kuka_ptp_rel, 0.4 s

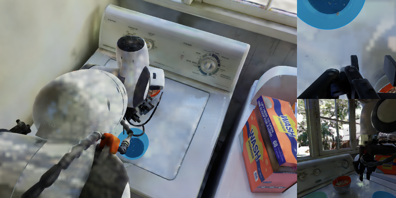R joints -7 12 20 -123 -7 141 35, 583 128 133, 11 3 -99, 31 95 6, 35. Camera 112 -155 908, 54 28 -79, 46 -89 0

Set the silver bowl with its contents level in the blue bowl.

PTP_REL {A1 -3.84, A2 7.82, A3 0.89, A4 11.61, A5 7.08, A6 -3.32, A7 -1.66}
GRIP(33.9)
